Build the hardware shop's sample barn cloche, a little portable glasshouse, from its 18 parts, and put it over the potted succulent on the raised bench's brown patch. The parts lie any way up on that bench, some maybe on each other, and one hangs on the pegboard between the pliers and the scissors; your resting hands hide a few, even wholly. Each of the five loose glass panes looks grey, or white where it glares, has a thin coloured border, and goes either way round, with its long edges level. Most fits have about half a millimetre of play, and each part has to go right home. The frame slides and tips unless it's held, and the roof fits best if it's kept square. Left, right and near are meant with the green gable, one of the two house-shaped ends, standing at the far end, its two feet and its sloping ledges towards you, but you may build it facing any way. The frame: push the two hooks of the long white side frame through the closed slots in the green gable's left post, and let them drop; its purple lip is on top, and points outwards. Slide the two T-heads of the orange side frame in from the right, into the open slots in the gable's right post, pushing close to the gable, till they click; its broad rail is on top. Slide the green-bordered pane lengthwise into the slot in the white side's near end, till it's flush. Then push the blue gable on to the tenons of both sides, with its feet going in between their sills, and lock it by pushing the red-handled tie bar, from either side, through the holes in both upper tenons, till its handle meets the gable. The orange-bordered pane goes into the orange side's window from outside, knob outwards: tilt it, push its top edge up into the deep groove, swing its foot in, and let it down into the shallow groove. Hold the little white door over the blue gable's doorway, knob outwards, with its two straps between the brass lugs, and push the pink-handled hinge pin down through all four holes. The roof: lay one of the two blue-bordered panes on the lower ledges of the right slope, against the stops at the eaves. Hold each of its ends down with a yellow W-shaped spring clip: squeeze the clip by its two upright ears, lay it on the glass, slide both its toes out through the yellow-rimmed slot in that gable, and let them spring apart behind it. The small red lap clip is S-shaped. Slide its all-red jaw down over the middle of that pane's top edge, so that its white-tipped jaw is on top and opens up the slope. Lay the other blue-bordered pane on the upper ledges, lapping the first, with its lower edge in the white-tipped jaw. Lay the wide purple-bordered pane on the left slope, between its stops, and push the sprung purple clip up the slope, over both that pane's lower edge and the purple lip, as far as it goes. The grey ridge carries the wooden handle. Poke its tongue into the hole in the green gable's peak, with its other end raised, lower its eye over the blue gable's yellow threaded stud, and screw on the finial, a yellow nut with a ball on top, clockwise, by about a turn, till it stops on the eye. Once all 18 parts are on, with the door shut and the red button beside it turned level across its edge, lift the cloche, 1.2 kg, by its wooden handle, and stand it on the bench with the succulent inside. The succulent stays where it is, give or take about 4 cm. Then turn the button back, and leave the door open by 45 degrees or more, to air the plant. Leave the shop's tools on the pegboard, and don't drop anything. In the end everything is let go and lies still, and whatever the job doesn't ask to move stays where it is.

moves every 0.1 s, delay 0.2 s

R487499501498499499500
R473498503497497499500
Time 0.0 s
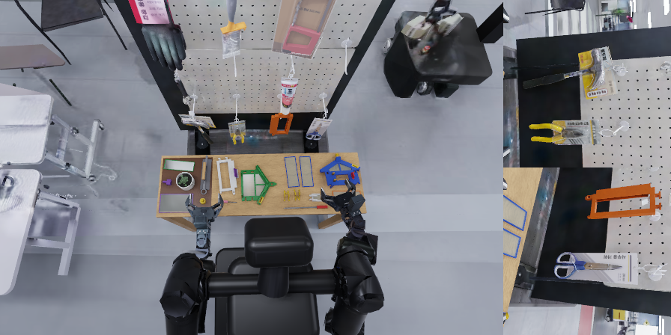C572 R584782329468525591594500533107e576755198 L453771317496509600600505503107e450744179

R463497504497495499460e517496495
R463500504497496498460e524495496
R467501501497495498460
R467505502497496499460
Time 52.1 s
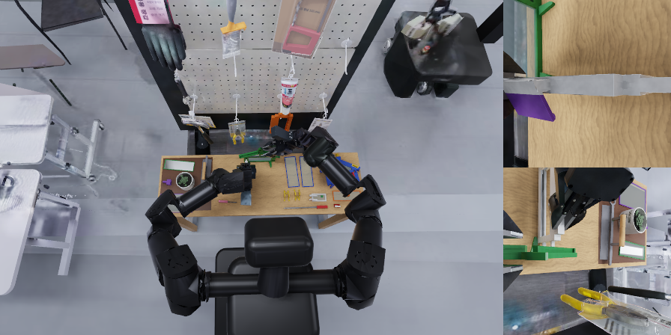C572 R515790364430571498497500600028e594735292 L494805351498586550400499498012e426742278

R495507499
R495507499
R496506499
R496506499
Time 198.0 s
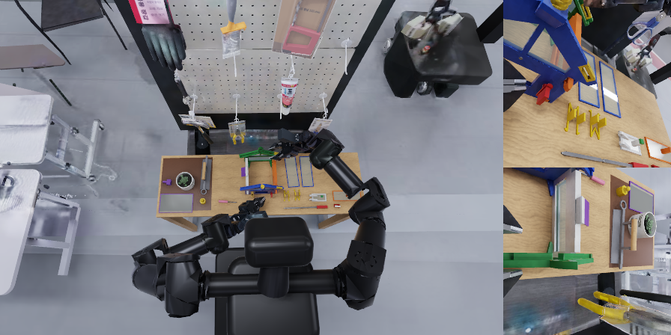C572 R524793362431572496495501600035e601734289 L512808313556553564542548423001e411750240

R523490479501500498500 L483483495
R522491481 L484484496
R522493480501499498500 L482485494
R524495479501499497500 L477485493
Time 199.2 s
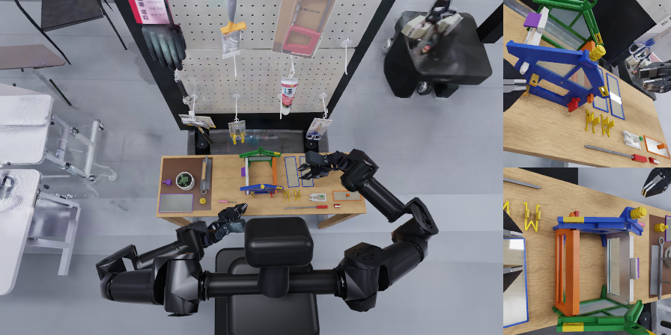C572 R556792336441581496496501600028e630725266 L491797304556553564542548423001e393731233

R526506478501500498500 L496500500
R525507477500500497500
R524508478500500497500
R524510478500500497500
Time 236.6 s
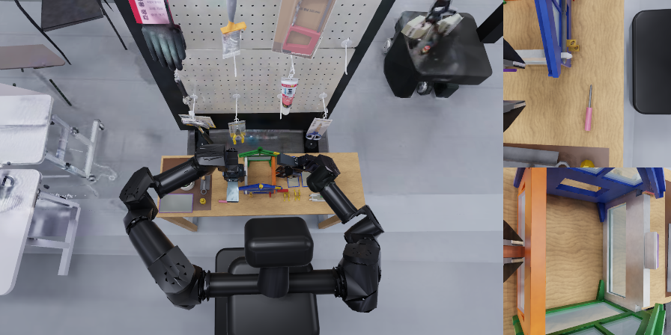C572 R530816346441581499498500600011e598751271 L482787330499600500400499497034e413716288

R499500500500500503500
R499500500499500503500
R499501500499500503500
R499500500500500503500
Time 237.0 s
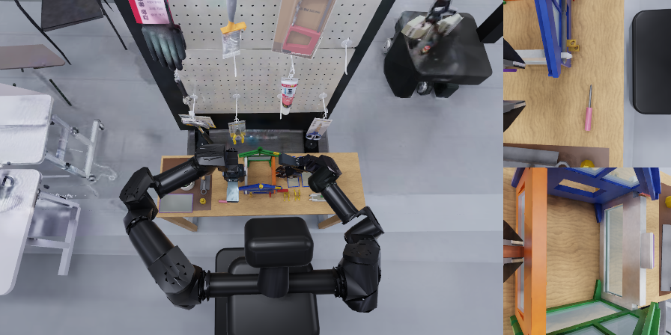C572 R530816346438578499498500600011e598751270 L482787330499600500400499497034e413716288

R499500500500500503500
R499500500500500503500
R499500500500500503500
R498500500500500503500
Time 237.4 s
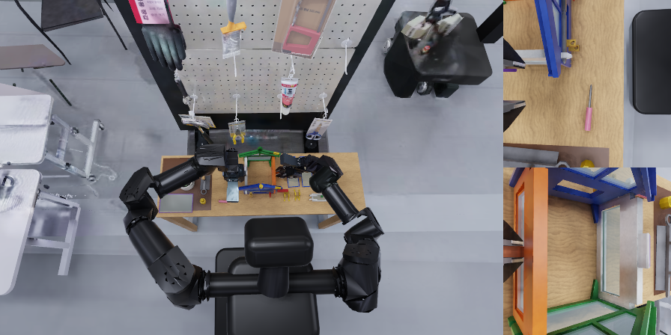C572 R530816346435576498498500600011e598752270 L482787330499600500400499497034e413716288

R498500500500500503500
R498500500500500503500
R498500500500500503500
R498500500500500504500
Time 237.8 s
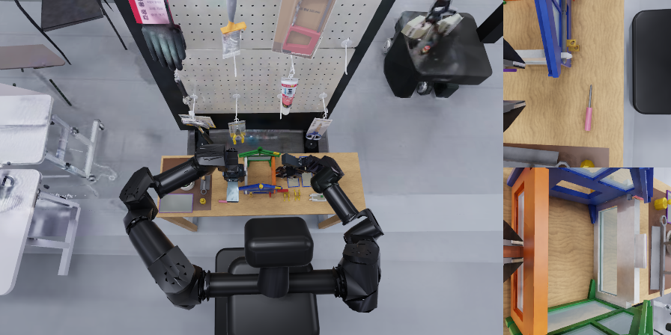C572 R529816346432573498498500600011e598752270 L482787330499600500400499497034e413716288

R498500499500500504500
R498500499500500503500
R498500499499500503500
R497500500499500503500
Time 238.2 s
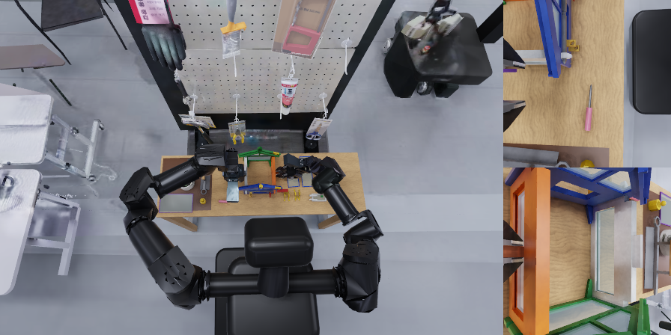C572 R529816346429570499498500600011e598752269 L482787330499600500400499497034e413716288

R498503500
R498506499
R499504499
R499502499
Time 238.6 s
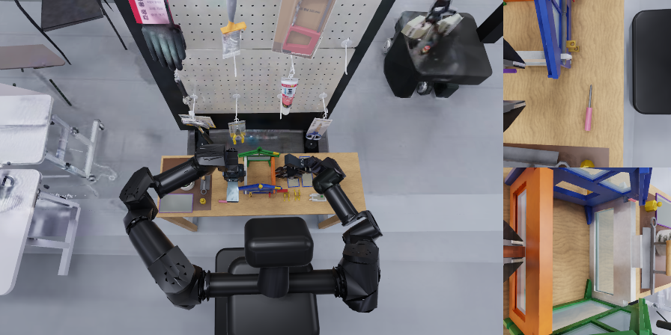C572 R529817346427569498498500600011e597752269 L482787330499600500400499497034e413716288

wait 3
R499500500
R499500501
R499500501500500500523
R500500500500500500523
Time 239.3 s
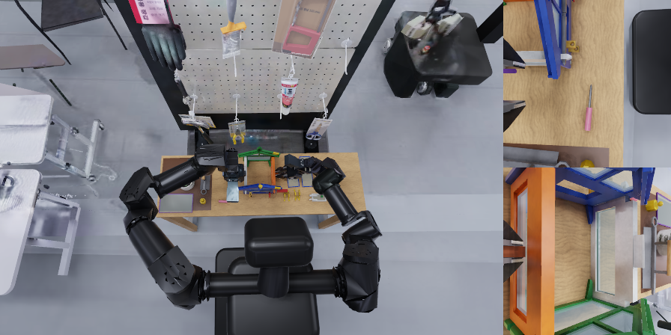C572 R529818346427568498498501600011e597752270 L482787330499600500400499497034e413716288

R500500500500500500515
hold
hold
hold
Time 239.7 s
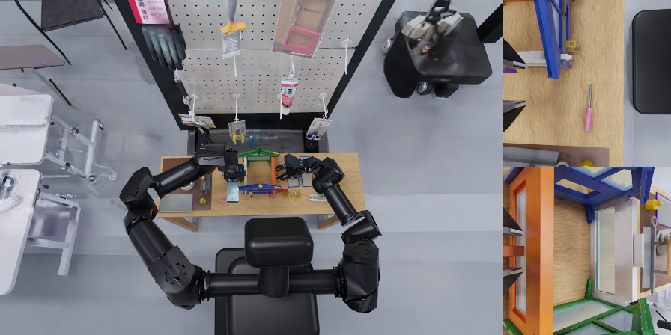C572 R528818346427568498498500600033e597752270 L482787330499600500400499497034e413716288

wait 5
R509492499
R518484499
R519485500500503500500
R513489500500505501500
R508492498499506502495
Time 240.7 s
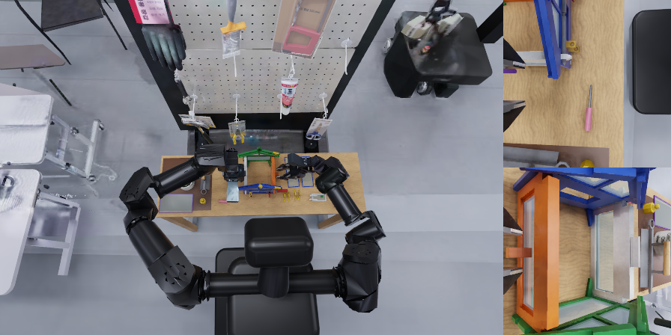C572 R534813346427568500500501600033e601752267 L482787330499600500400499497034e413716288

R508493498499506502495
R509493496499510503495
R510492496498514504495
R511492493497516505500
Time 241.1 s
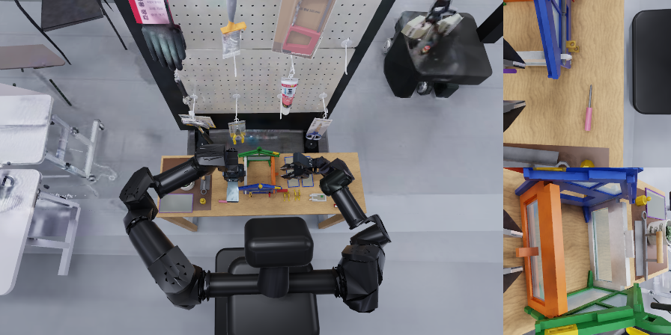C572 R536810346425566506510502599028e604752262 L482787330499600500400499497034e413716288

R511491494498517505500
R512491493498517505500
R511491493497517505500
R512492494496517504500
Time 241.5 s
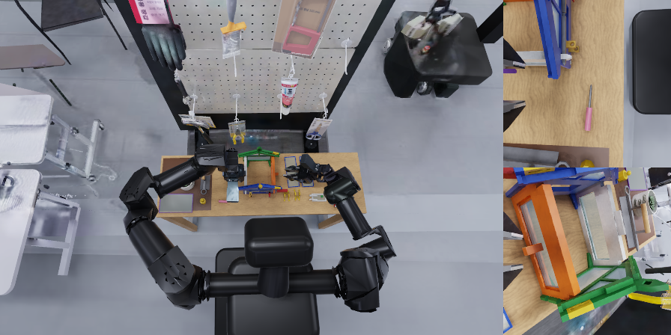C572 R541806344424561523534508594025e607754252 L482787330499600500400499497034e413716288

R511491494496517504500
R511491494496517503500
R512493493495517502500
R512493493494516502500
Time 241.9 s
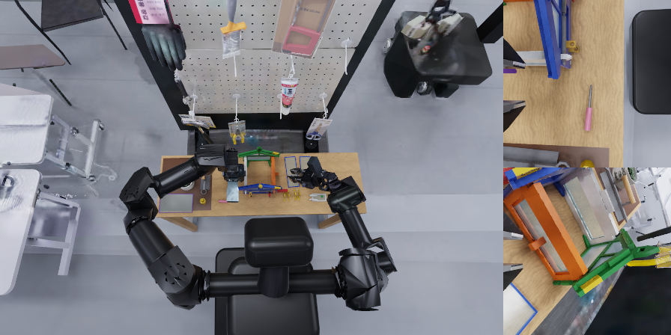C572 R545803342429560538556516581025e606757241 L482787330499600500400499497034e413716288

R512493493493516501500
R512494494492516500500
R512494495492515500500
R513494495491515499500
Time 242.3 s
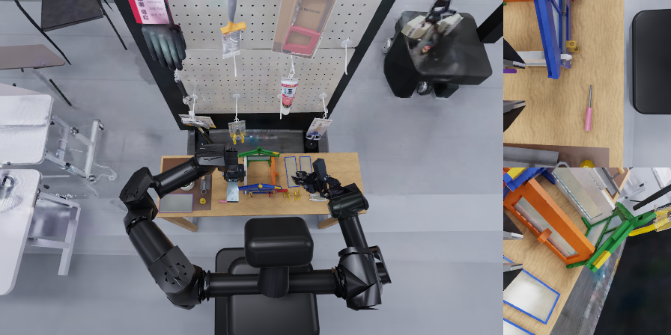C572 R550802339439564546574524563025e600759235 L482787330499600500400499497034e413716288

R513495494491515498500
R512494496491514498500
R512495496490513497500
R514494496489512496500
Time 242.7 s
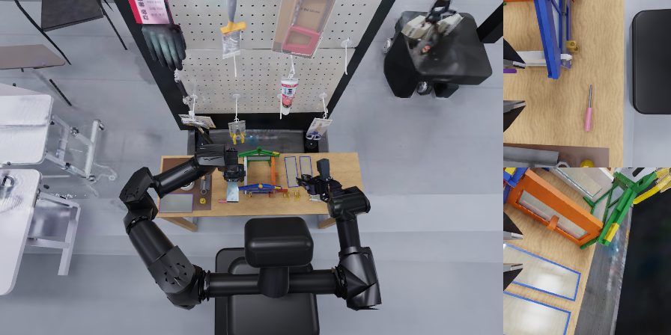C572 R555801335452574548586529542025e593762235 L482787330499600500400499497034e413716288

R514495496488512496500
R521497494485512494500e535487526
R523497490482513493500e533485529
R527496488479513492500e528485532
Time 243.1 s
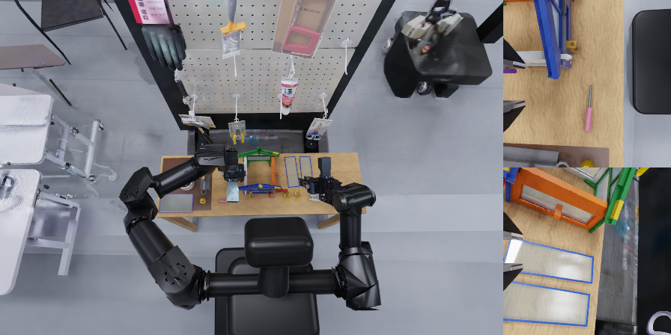C572 R558801334462582543592529527025e593762242 L482787330499600500400499497034e413716288

R530495487477513491500e534480532
R532496486474512490500e543473532
R534499483472511489500e547468531
R535505481471508488500e545464531
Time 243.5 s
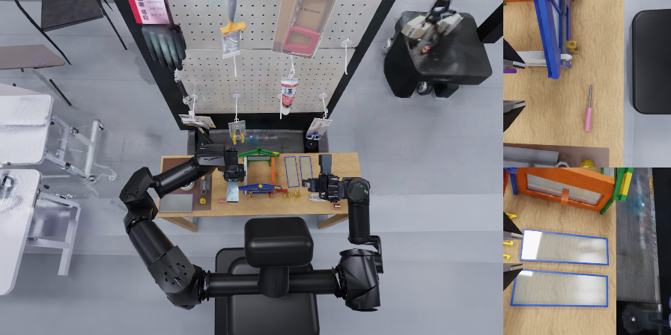C572 R562800332472590532596526512025e603756250 L482787330499600500400499497034e413716288

R532509481474504488500e537465530
R525512487481499490500
R518511488483497493500
R518511490484496493500
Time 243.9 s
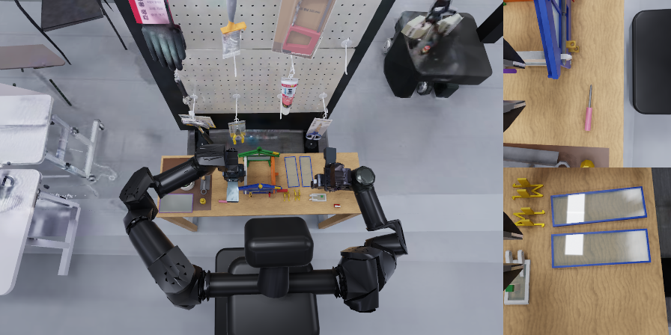C572 R574802325488599501599512499025e615745262 L482787330499600500400499497034e413716288

R520511491485496492500
R514509493489497495500
R511507495493497496500
R508508495495498497500e501489512
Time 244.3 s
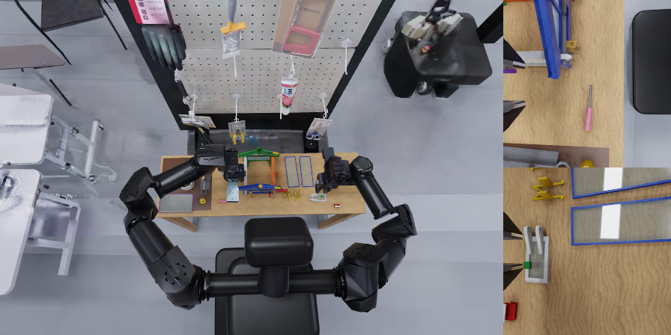C572 R580806322497598480600503502025e618736272 L482787330499600500400499497034e413716288

R506509495496499498500e502490510
R506506497497499498500
R503506498
R501507499
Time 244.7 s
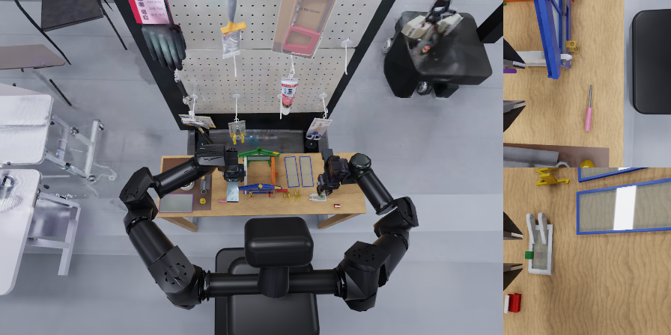C572 R582809320501597474600500504025e618733276 L482787330499600500400499497034e413716288

R501508498e504491504
R500507498e506488505
R504506498
R502506498
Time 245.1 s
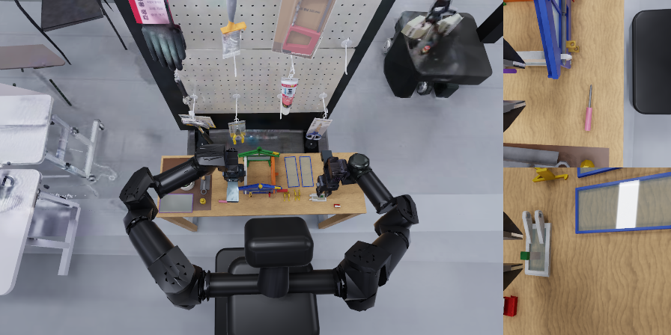C572 R582812319500596474600501504025e618732277 L482787330499600500400499497034e413716288

R501503499
Re502496502
Re502496502
hold
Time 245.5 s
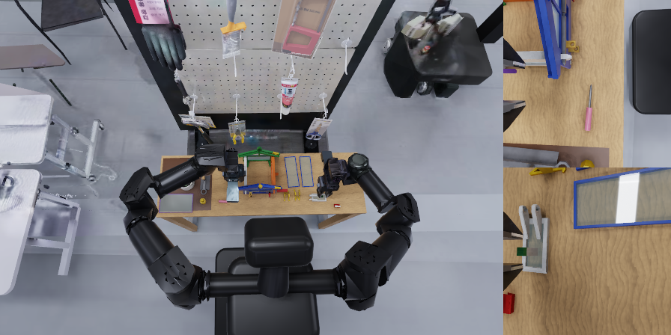C572 R582813319500596474600501504025e618730278 L482787330499600500400499497034e413716288

hold
hold
R500505497500501499500
R500510495
R500510494500501500500
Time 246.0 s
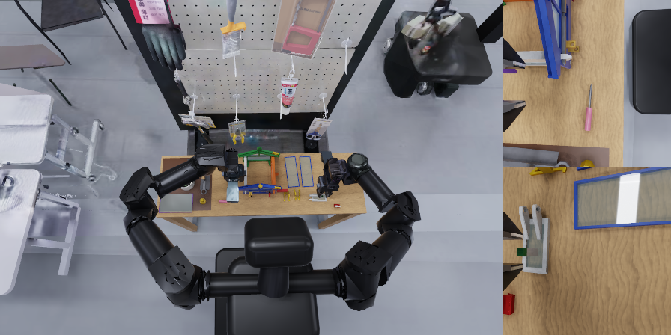C572 R583814319501597474600500503025e619730278 L482787330499600500400499497034e413716288

R499508497
R499507498
R500506498e502497501
R500506498e502496502
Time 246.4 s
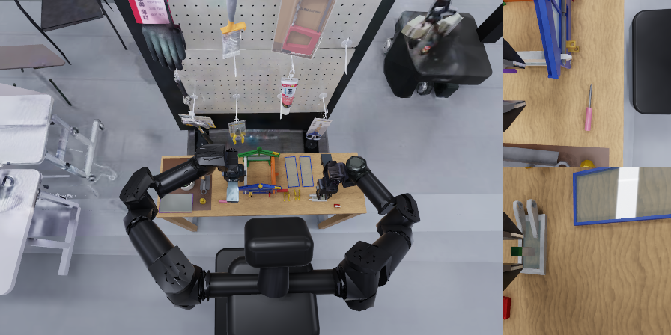C572 R583817317501597474600500503025e619731277 L482787330499600500400499497034e413716288

R502506498
R500507498
R500505499
R500502498
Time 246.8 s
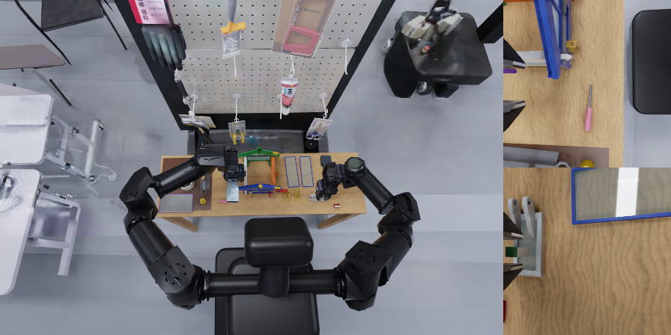C572 R583820317501597474600500503025e619730278 L482787330499600500400499497034e413716288

R500501499500500500475
R500501499500500500475
R500501499500501500487
R500501499500501500491
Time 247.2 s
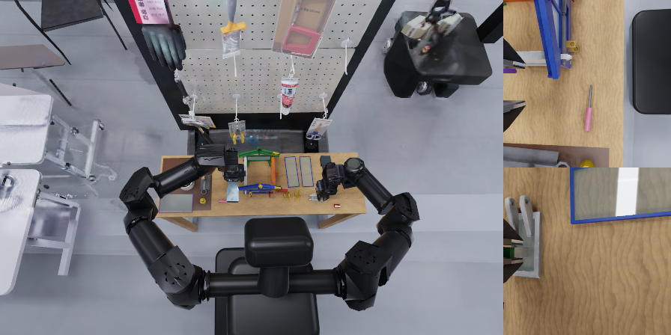C572 R583820316501597474600500503010e618730278 L482787330499600500400499497034e413716288

R500501499500500500491
R500500499500500500491
hold
hold
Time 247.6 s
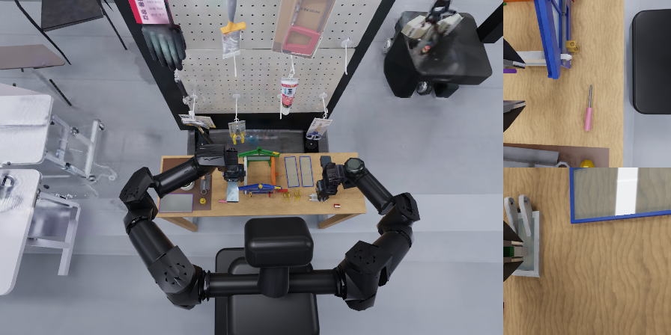C572 R583820316501597474600500502010e619730277 L482787330499600500400499497034e413716288

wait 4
R500489500
R500478500
R496473502503500500491 L498499499501505499500
R493472502505499500491 L495498497502509498500
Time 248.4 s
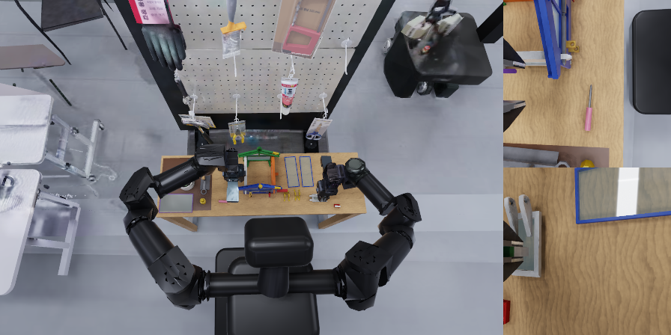C572 R583816316501596474600500502010e621729276 L482787330499600500400499497034e412716288

R488471500507499501491 L492497496503513497491
R484470500509500501491 L492496495503516496491
R479475499512499500491e517483488 L491496495503517496494
R475481499515499500491e514485488 L490497495503517496500
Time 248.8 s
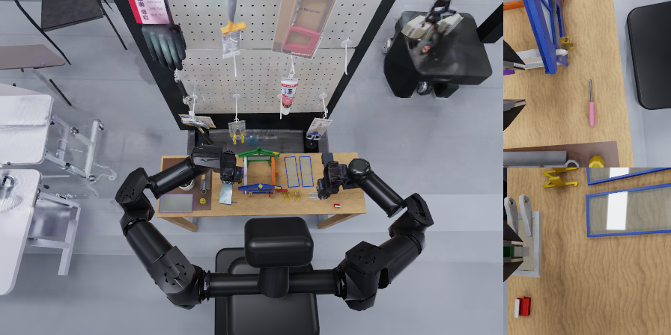C572 R578803316500599486600500501010e628724271 L479786328505600504402504519026e409714286

R472488497517498500491 L491498495504516496500
R470493496517498500491 L491499496504516497500
R468495496517498501491 L492501494503517496500
R468495497517499501491 L491502495503517496500
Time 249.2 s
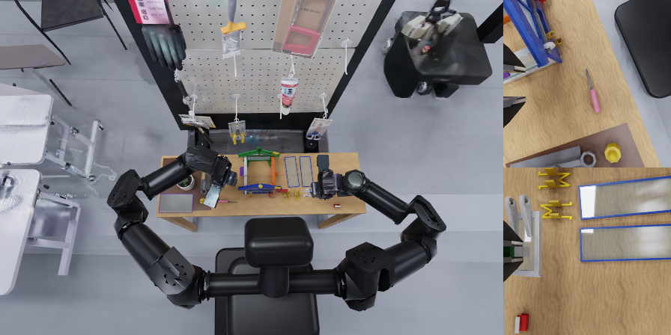C572 R568799316501600508600499501010e632721267 L476786326511599507409507541026e406712284

R469496495517499501491 L491504494503516496500
R468497494517499501491 L492506493503516496500
R467499493516499500491 L491507492503517496500
R466500494516498500491 L492507492503517496500
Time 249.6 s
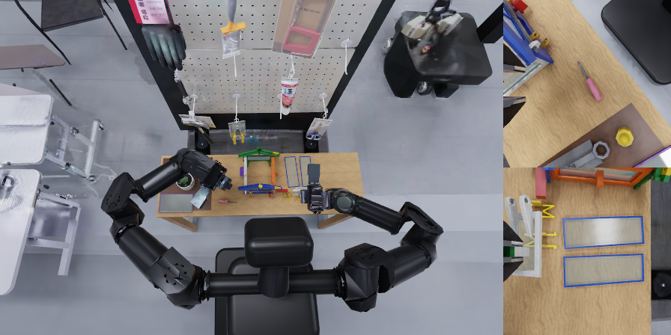C572 R555797316500592538600499501010e630727262 L472788323520598509425509565026e402712280

R467501493516498501491 L493507492503516496500
R468502493516499501491 L493508492503516496500
R468503493516499501491 L493508492503515497500
R468504493516499500491 L495508491502513498500
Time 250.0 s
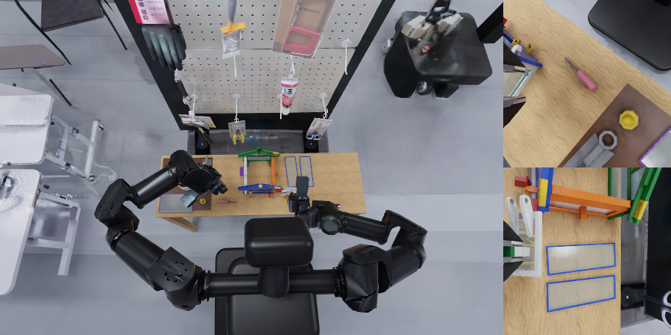C572 R542796316499579562600500502010e624738259 L468792321527596509443509582026e398712275

R469506494516500500491 L494509491502514497500
R468506494516500500491e472530481 L493510493503515496500
R469507494516499500491e470529477 L492514491502516497500
R470508494516499500491 L492516490502517497500
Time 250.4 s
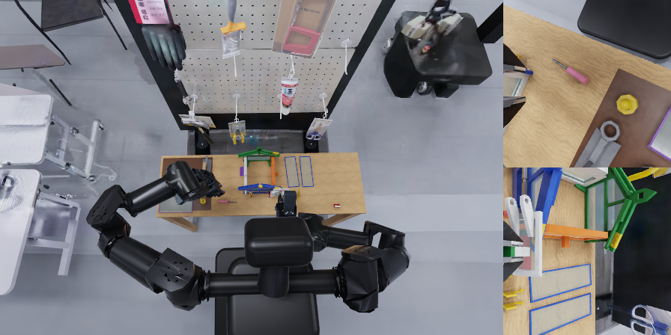C572 R531796314498562578600500502010e615747254 L466795319533594507459507591026e394710270

R472511495516500500491 L491518490503517496500
R471515495515500500491 L490519491503516496500
R477522496512499499491e468518478 L489521491502515497500
R481525496509499499491e469515476 L490521492502515497500
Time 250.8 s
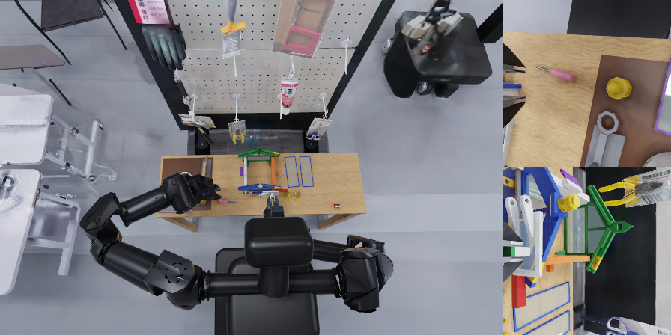C572 R520799313498540592600501502010e603757246 L463801317539592503485503599026e391709265

R490528497506501499491 L492517493501511498500
R491525499505501499491 L494512495500506499500
R494519500504500499491 L497507497500503499500
R494515500503499500491 L499509498500503500500
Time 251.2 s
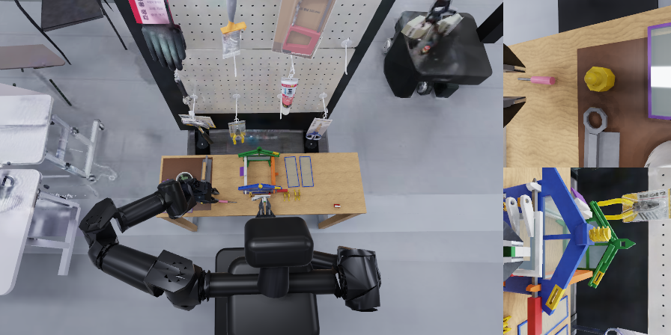C572 R513810312498529596600501502010e592762240 L460808314543590499502501600026e390710263

R496513501e485504492 L500511498500504500500
R496510500501500499491e488503492 L501509497500503499500
R499506502 L501508497
R499504505 L503508498
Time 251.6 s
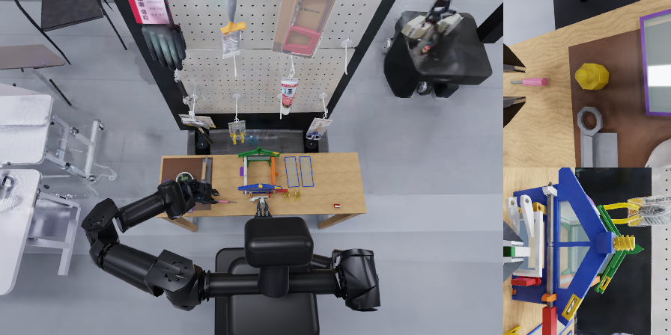C572 R512814312497527596600500503010e587764238 L460811314543590498506500600026e391711263

R500503505 L504508499
R500503506 L504508499
R499504506 L503508499
R499502505 L503506498
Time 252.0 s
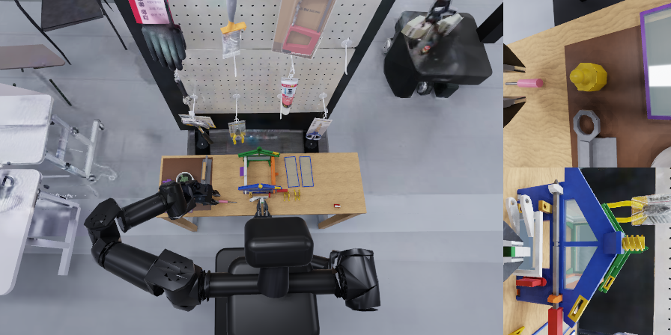C572 R512816313497527596600500503010e586764238 L461814314543590498506500600026e391712264

R500501503 L502504499
R500500502 L501502499
R499499502
R499499502
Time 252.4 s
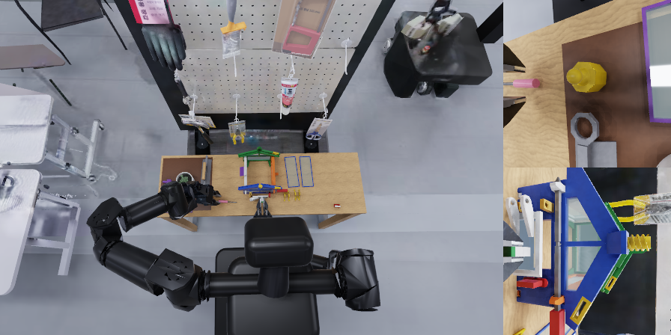C572 R512817314497527596600500503010e585764238 L461815314543590497506500600026e392713265

R499499502
R499499502
R499499502
R499499502
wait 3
L498493500
L494487501
L495490502
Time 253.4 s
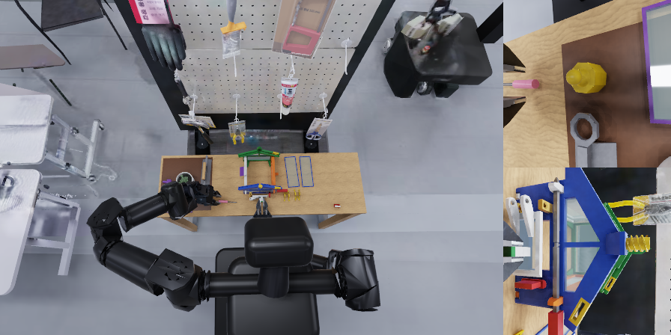C572 R511816314497526596600500503010e585764239 L461815313543590497506500600026e392712264

L499496502
L502501500
L502504500
L503506500
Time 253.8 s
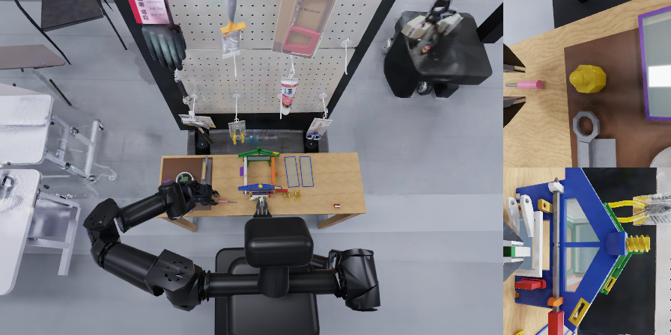C572 R511816314497526596600500503010e585764239 L460812313543590497506500600026e391712264

L503507499
L503506499
L501503499
hold
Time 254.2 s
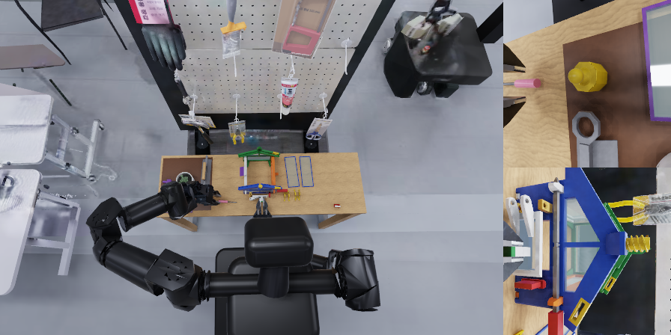C572 R511816314497526596600500503010e585764239 L461815313543590497506500600026e392713265

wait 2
L502505500
L504510499
L504509498
L503507499
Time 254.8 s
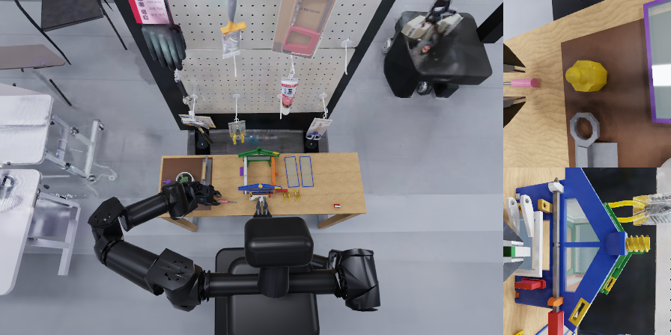C572 R511816314497526596600500503010e585764239 L463818313543590497506500600026e393714266

L503507500
L503507499
L502506499
L503506499
